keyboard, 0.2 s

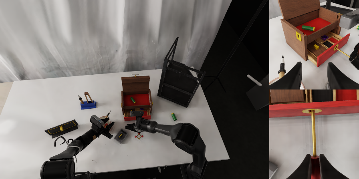R 10 1014 398, -4 96 29, 100 3 5, 13. L -158 908 395, 60 38 71, 76 -1 -64, 38. Camera 1057, -1 82 57, 100 1 0

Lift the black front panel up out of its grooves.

R> s8 x13
